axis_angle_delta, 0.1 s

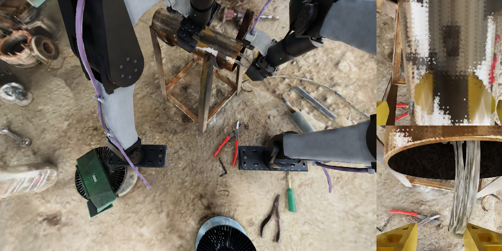R 281 -163 413, 22 44 -87, 86 -51 -5, 37. L 387 15 460, 27 13 -95, 83 -54 16, 93. Camera -44 -6 851, 28 10 -95, 3 -100 -9

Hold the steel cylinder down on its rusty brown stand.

right position: 1.3 0.1 -0.6; rotation: -0.29 -0.77 -0.58 2.8; gripper: 3.6
left position: 0.6 -0.5 -1.1; rotation: -0.62 -0.76 0.22 2.2
